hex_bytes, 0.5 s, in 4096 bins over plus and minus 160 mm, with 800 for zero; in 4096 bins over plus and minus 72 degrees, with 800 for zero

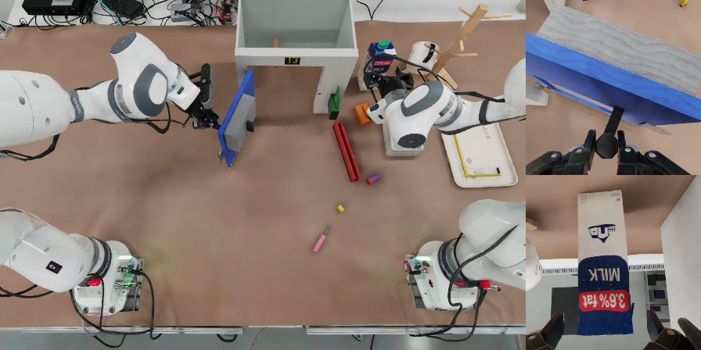R 402 861 714, 3 30 95, -100 0 3, 85. L -159 833 492, 42 91 -1, 4 -3 -100, 23. Camera 1043, -1 94 35, 100 1 0

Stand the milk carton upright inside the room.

7DE7E29B77E180C7F0001800800800800800800FFF
